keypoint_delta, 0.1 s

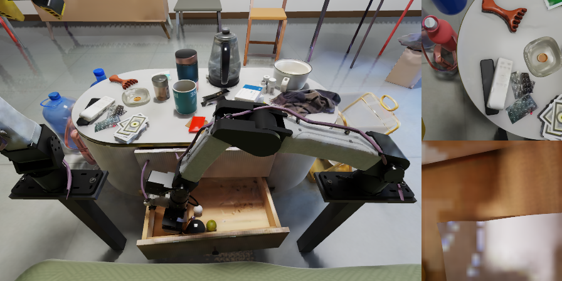R -131 683 317, -25 97 2, 8 0 100, 94. L -421 127 561, 2 87 49, 100 -1 -3, 94. Camera 900, 0 71 71, 100 0 0

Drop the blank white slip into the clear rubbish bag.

R499505502496500498502500506 L500500500505500500496500500
